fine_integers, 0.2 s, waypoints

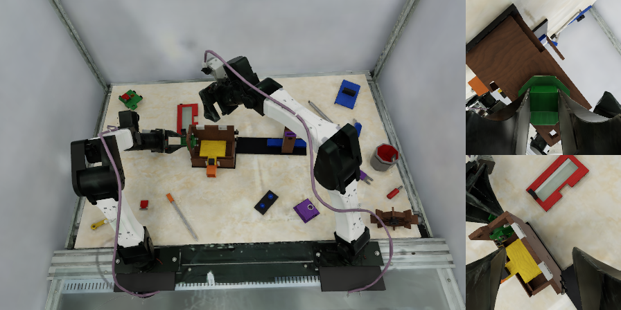R 422 85 221, 46 67 -58, 75 -64 -15, 75. L 383 201 98, 36 -77 -52, 78 -6 62, 27. Camera -194 7 963, 51 2 -86, -2 -100 -4
42189,8475,22126,-22387,-9336,-10430,7476,38262,20074,9760,17660,11878,-1913,2708

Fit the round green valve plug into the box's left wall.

42192,8480,22137,-22438,-9327,-10484,7485,37546,20087,9452,17812,15147,-6016,0
